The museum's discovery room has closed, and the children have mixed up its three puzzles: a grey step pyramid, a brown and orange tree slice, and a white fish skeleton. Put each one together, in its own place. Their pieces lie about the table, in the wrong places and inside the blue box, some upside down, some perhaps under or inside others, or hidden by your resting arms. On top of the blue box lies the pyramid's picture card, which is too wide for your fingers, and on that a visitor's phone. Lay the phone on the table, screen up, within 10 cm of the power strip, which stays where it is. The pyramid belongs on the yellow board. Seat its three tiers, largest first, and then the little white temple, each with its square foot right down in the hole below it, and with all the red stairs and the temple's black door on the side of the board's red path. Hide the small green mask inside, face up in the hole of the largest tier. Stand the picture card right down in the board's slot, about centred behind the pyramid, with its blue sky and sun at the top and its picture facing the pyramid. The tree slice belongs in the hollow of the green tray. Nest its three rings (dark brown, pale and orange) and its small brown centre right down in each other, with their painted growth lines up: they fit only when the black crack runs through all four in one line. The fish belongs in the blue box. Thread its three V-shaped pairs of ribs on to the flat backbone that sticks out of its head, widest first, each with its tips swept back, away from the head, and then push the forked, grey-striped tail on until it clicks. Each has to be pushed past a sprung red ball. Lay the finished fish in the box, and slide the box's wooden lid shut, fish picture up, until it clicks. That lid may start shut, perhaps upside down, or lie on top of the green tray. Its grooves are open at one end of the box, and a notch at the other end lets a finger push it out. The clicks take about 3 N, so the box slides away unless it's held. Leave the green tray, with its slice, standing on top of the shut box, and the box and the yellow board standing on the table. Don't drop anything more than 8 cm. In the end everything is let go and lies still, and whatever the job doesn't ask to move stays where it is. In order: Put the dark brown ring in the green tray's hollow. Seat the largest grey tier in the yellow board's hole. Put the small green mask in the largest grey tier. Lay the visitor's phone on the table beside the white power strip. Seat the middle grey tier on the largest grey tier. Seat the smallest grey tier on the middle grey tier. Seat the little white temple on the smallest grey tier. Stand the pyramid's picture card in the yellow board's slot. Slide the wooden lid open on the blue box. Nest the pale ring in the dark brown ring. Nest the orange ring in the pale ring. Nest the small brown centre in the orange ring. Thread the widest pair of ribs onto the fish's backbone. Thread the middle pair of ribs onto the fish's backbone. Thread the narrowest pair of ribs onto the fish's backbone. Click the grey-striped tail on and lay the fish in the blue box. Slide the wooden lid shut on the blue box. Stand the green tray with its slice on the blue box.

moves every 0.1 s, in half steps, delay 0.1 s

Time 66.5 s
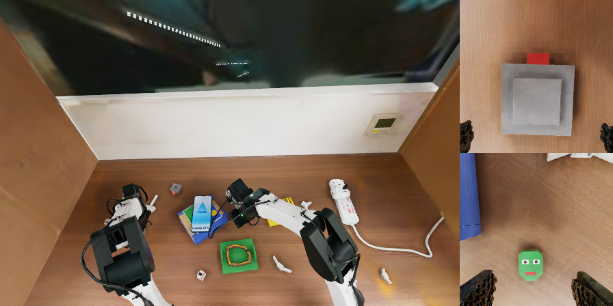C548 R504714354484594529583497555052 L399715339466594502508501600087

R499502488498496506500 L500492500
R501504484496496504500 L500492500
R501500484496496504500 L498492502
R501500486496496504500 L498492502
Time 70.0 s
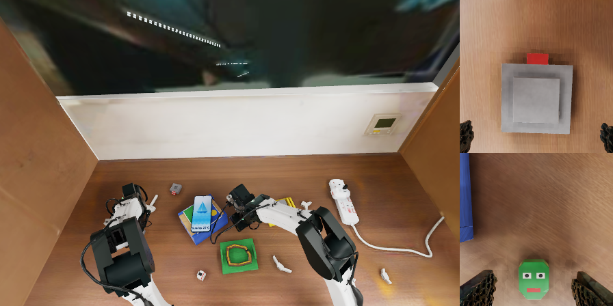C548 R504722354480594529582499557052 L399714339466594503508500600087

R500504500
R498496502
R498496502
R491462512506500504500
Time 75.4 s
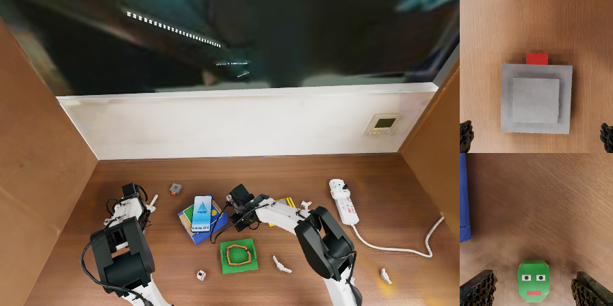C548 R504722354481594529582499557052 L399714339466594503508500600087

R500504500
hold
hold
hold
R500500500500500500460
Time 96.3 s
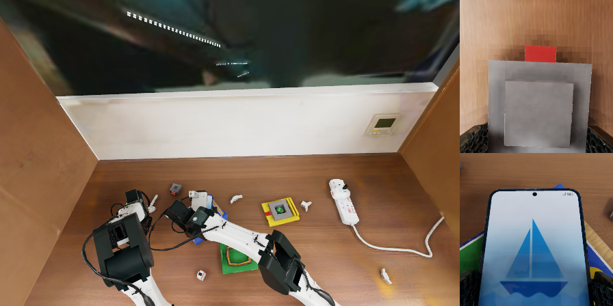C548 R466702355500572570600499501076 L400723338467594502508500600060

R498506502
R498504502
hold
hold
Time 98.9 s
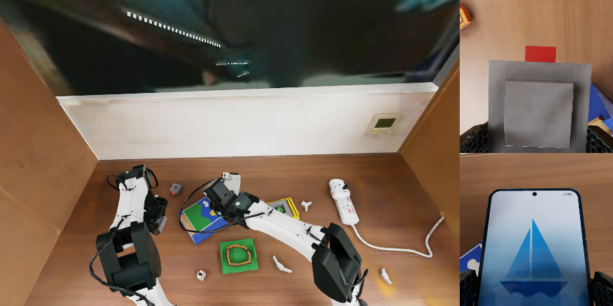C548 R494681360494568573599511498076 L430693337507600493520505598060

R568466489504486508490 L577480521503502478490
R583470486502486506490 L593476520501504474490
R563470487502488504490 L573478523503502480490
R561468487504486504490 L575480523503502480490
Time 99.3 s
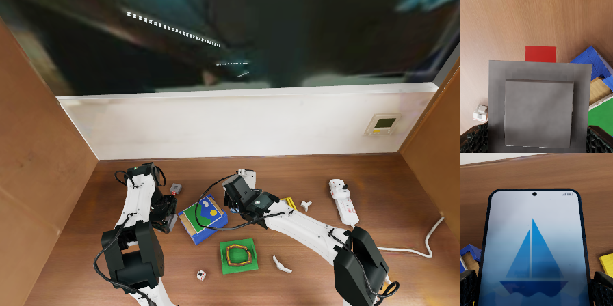C548 R504679362491567574599514499076 L439691337516598491522505597060

R563474485506484504490 L581480518501502478490
R581478484506484504490 L597480518499504474490
R561476487506486502490 L577482519501502478490
R557476485506484502490 L577482517501500476490
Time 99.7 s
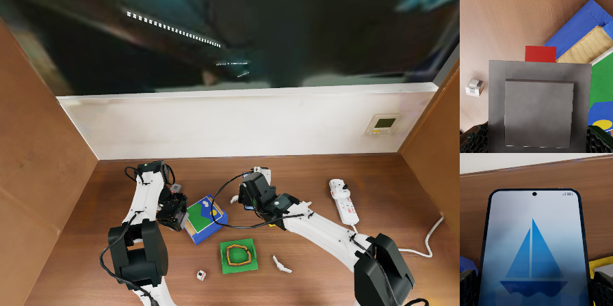C548 R516677363490564576599515501076 L450689338525596489526505597060

R559480485508482502490 L583482516499500474490
R575484485508482500490 L599480516499502472490
R555484483508484500490 L581484514499502478490
R549484484508482498490 L581484516501502476490
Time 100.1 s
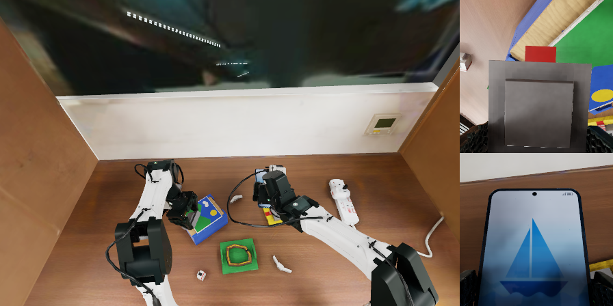C548 R530675365489560579599515502076 L462688339536592486529504596060

R553486484510482498490 L587484520501502474490
R571486485510482498490 L601484521503504470490
R551486484508484498490 L583484520503502476490
R547486484510482496490 L583482518501502476490
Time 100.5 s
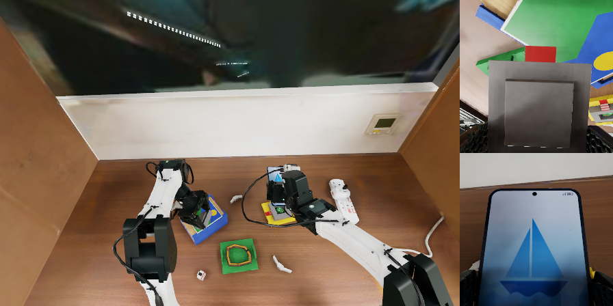C548 R540674366489557582599514504076 L472688339544588483531503595060

R549488484512480495490 L589484516499502474490
R567492485512482493490 L605484515499504470490
R545490482508482494490 L585484512499502474490
R539490482508482494490 L585482512499502472490
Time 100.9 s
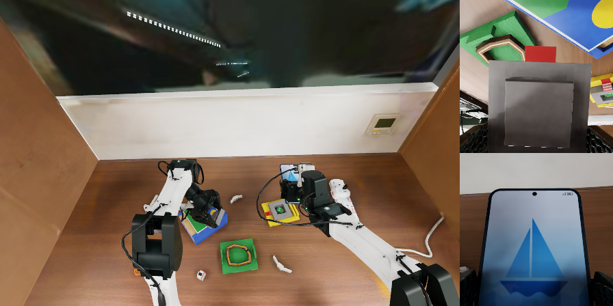C548 R554673368491552585599510504076 L485688339554582479535501594060

R543490484510480494490 L589482514499502470490
R563492487512482491490 L605484511497504468490
R541492484510482492490 L586484508495502474490
R531500485508480492490 L584480508495502474490
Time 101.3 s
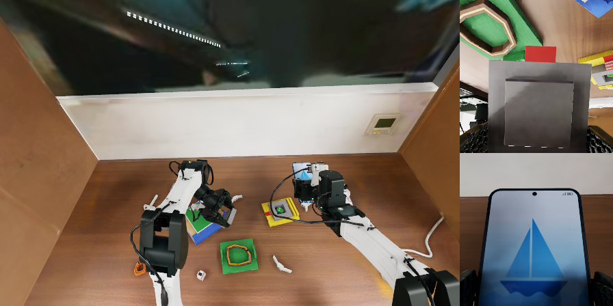C548 R566673369494550586600505504076 L496688340562575477537499593060

R533510486506478492490 L587480510497502472490
R554518490504482490490 L601482509497504468490
R540520488502482492490 L588482504495504472490
R534512494504480492490 L588480502493504470490
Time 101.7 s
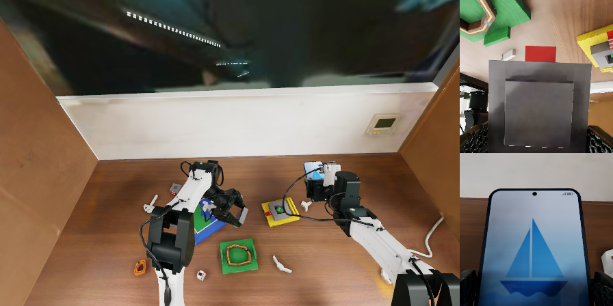C548 R578673370496547588600500505076 L507689340568568474539497592060

R536506500506480490490 L590480506495502470490
R550498506509482488490 L600480505493504468490
R534492504510482490490 L586480500491504472490
R534496504508482490490 L588480498491504470490
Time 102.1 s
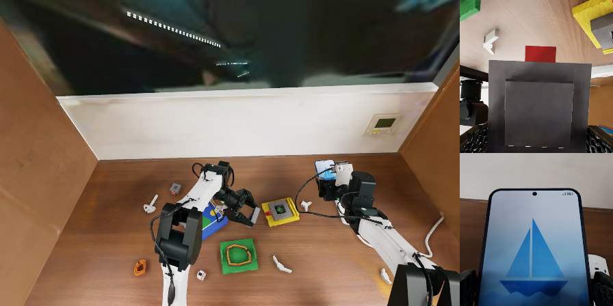C548 R589674372498545589600494505076 L518689341575560471540494591060

R540496506508482490490 L592480502493504468490
R556498507507482488490 L600482497488506466490
R538490506508482490490 L584482492487506473490
R534492506502482494490 L578484492487506475490
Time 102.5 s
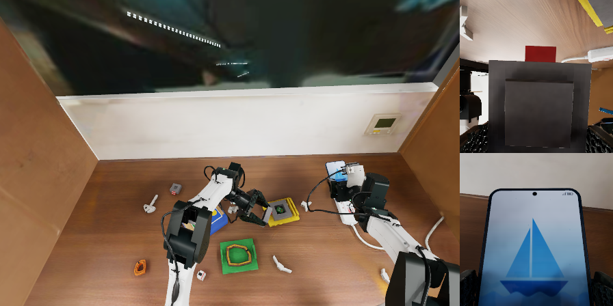C548 R601677372501545589599489504076 L529691341580550468542490590060

R536496508498480496490 L578484496489506472490
R550504508492482496490 L584490496489508470490
R534502504496482498490 L570488489487508477490
R530502507496482498490 L544488490485504483490
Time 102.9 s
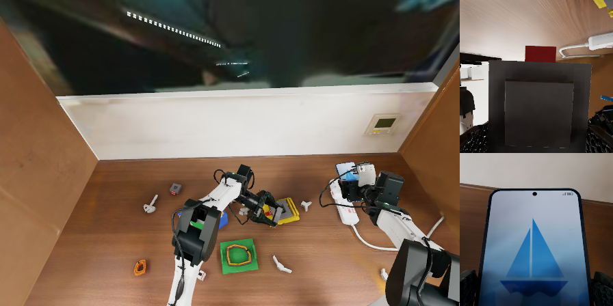C548 R613680373502550586599487505076 L539693342584542466543488590060

R535502510496480500490 L524488495489502486490
R551508512494482500490 L514496499492500490490
R532504509498484500490 L510500496492500492490
R528508509498482502490 L510502494490502492490
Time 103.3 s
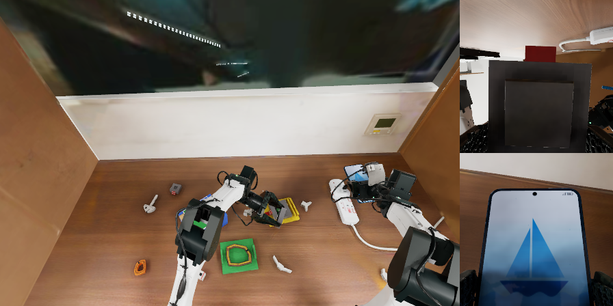C548 R624685374502557582599487506076 L542693342586538465542487590060

R529514511496482504490 L510500490488502495490
R545522512494482504490 L510498490490502494490
R528514507498484504490 L510496490492502494490
R520522509498484506490 L510496490492502494490
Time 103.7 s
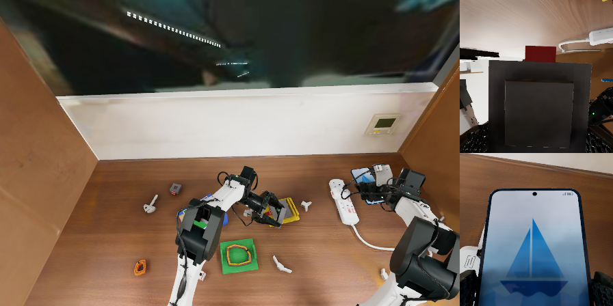C548 R633691375502563578599489507076 L542693342586537465542488590060

R517528511498482508490 L508498492492502494490
R527542513496484510490 L506500494494502496490
R516532505496484510490 L504502496
R504538504496486510490 L504500498
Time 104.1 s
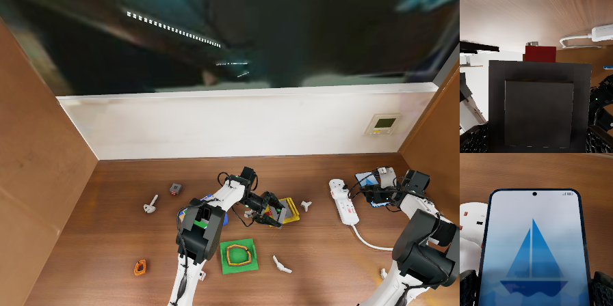C548 R640698376500567574599491508076 L542693341587534464542490590060

R496540510498484510490 L504498498
R495552512499484512490 L502496498
R492544506499486514490 L502498498
R482540497501488512490
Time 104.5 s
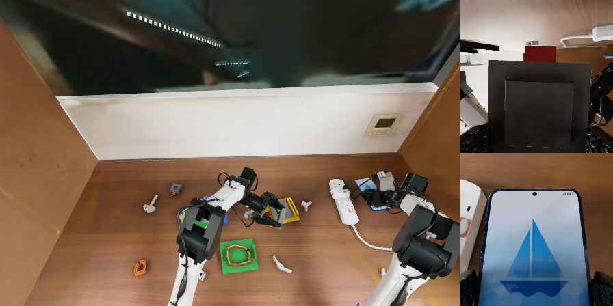C548 R644710376497573569599494510076 L542693341587534463542491590060

R476526497504488510490
R474520497506488508490
R470532493505488512490
R465542490501488512490
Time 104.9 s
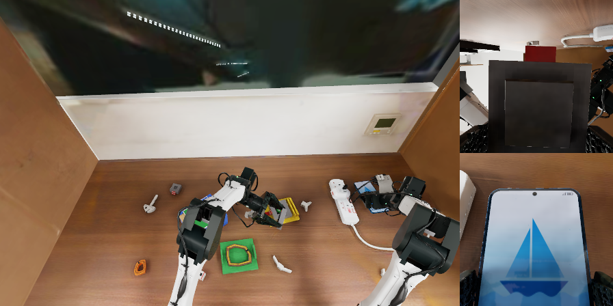C548 R646714377498573569599494510076 L542693341587534463542491590060

R465542488501488514490
R465534488501488512490
R467528489503488512490
R467522489503488512490
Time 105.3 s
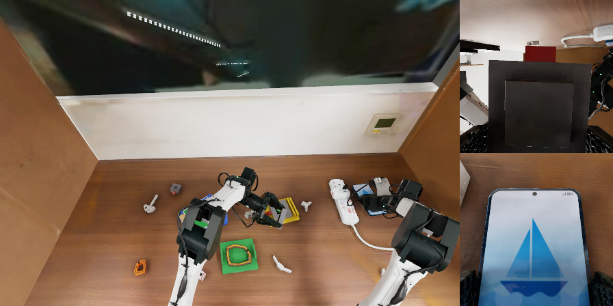C548 R645718377497573568599495510076 L543693341587534463542491590060

R467524489503488512490
R467526489503488512490
R465524488503488512490
R463524486503488514490
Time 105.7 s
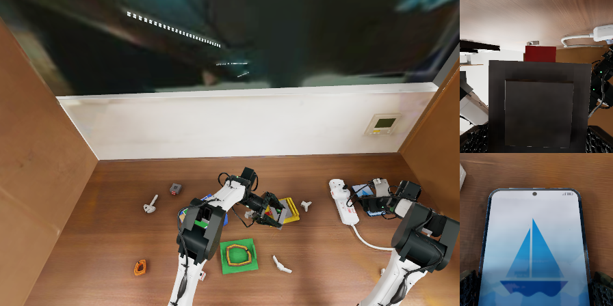C548 R646720377498573568599494510076 L543693341587534463542491590060

R463518488503488514490
R463514490503488514490
R465510490503488514490
R465510490503488514490
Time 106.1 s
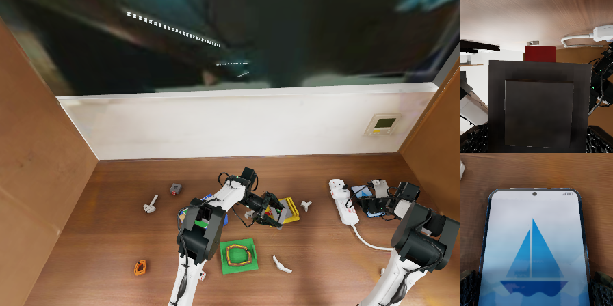C548 R645722377497573568599494510076 L543693341587534463542491590060

R465510490503488514490
R465510490503488514490
R470508491503490512490
R478504493502492508490
R486502495500494504490
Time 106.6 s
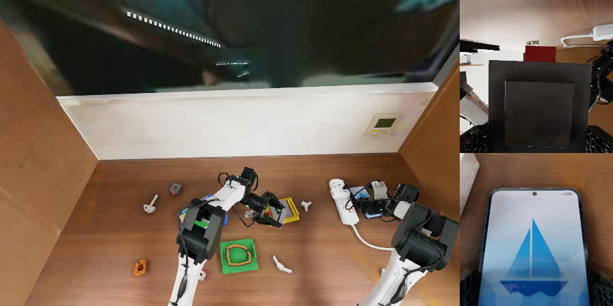C548 R643722376493572569599498513076 L543693341587534463542490590060

R490502496
R496502496
R498502496
hold
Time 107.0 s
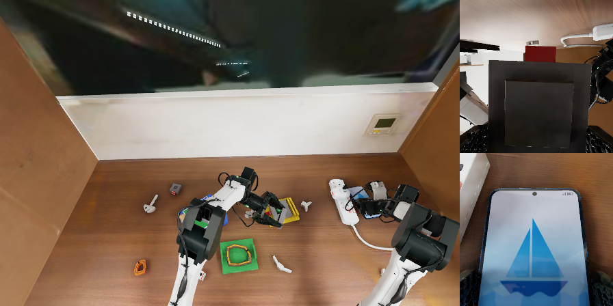C548 R641723376489571569599500516076 L543693341587534463542490590060

hold
R500502498498502500514
R500502498498502500512
R500500498500502500509
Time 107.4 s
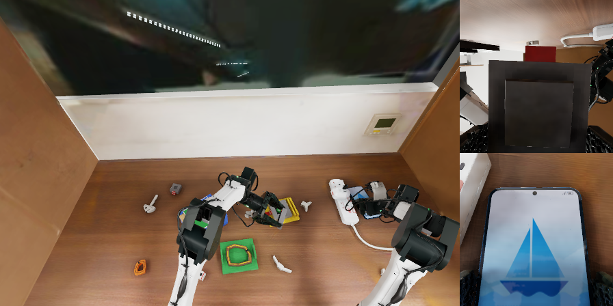C548 R641723376489571569599500516083 L543693341587534463542490590060

hold
hold
hold
hold
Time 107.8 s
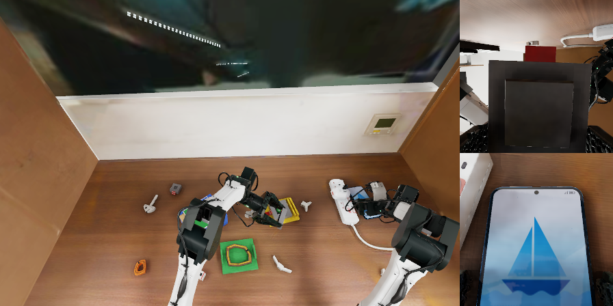C548 R641723375489571569599500516087 L543693341587534463542490590060

hold
hold
hold
R502472506504500496500
R505444512510498494500
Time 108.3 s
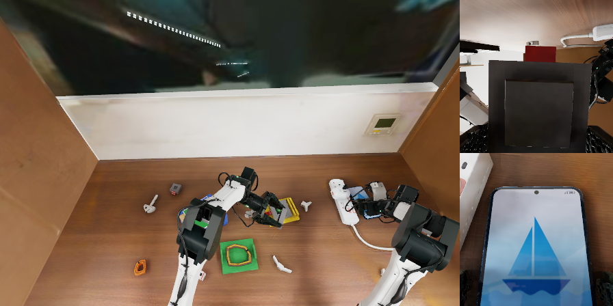C548 R641723375489571569599500516087 L543693341587534463542490590060

R502434504510498496500
R500424500508496498500
R500420498508496498500
R506418500510496496500
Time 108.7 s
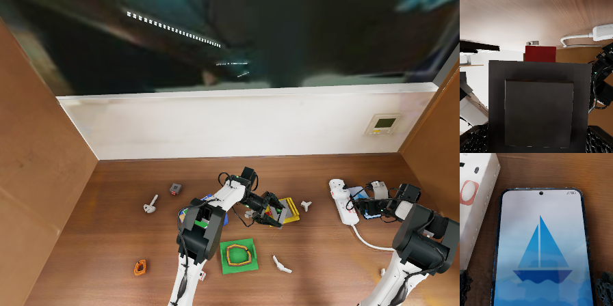C548 R640720374489572568599501515087 L543693341587534463542490590060

R486398493520484499500
R461380482528472503500
R435386483532464503500
R419402490534460500500
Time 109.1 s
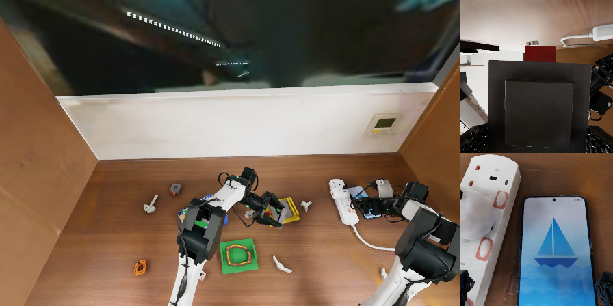C548 R637711370486572568598504517087 L543693341587534463542490590060

R410426492532460503500
R426444497526466503500
R422446496526464503500
R415444490528464503500
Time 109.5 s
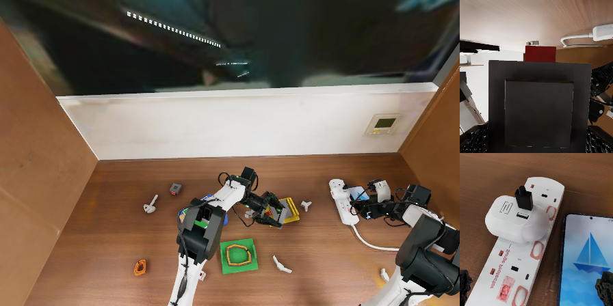C548 R626702365473564572595504532087 L543693341587534463542490590060

R405442480530462505500
R432446493528468503500
R432448493528468503500
R423454487528468505500
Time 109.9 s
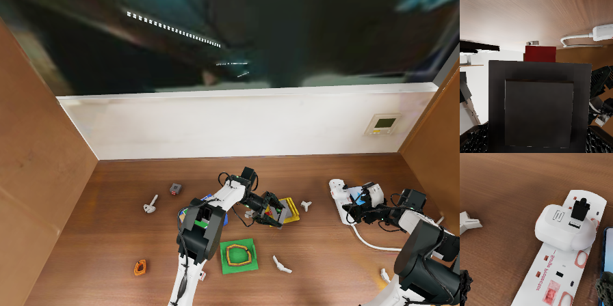C548 R615700360462558572590505543087 L543693341587534463542490590060

R407454478528464505500
R403452476530462507500
R403452476532462507500
R403454476532462507500
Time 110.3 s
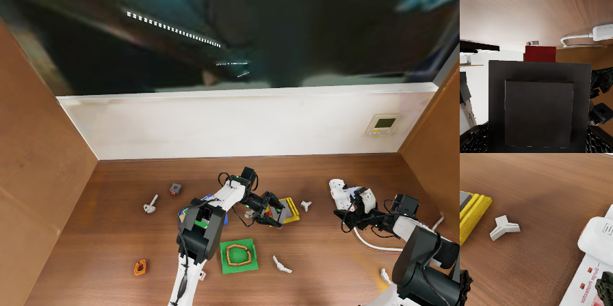C548 R603698355451552570584505554087 L543693341587534463542490590060

R403458474532462509500
R405460474532462509500
R405462472531462511500
R431462485524472509500
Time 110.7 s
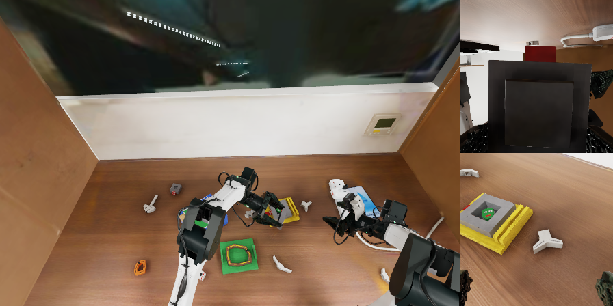C548 R588697349439544566575503566087 L543693341587534463542490590060

R431462485524472509500
R425466481525472511500
R409470472523468515500
R433470479517474513500
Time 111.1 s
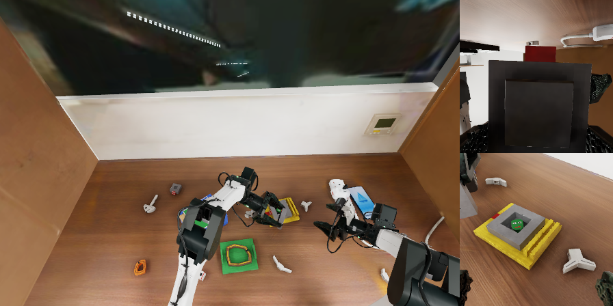C548 R578696346431537562566499575087 L543693341587534463542490590060

R433470479517474515500
R427472479521472513500
R409478470521468515500
R433478477513476513500
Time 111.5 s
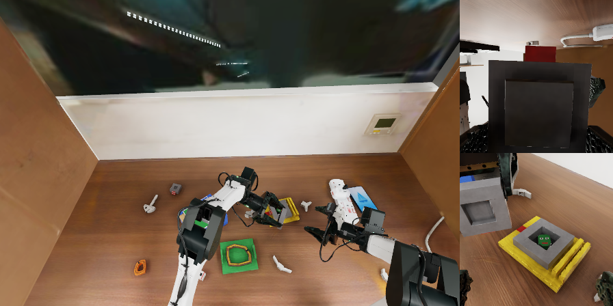C548 R567696342423530556558495582087 L543693341587534463542490590060

R441486481507478516500
R447492488509478514500
R443500487507476514500
R449512484499478514500
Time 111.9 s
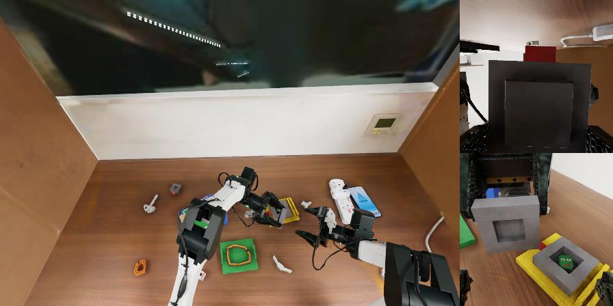C548 R558696340417524551550491586087 L543693341587534463542490590060

R457512486499482512500
R463506488499484512500
R469504489498484510500
R476502491498486510500
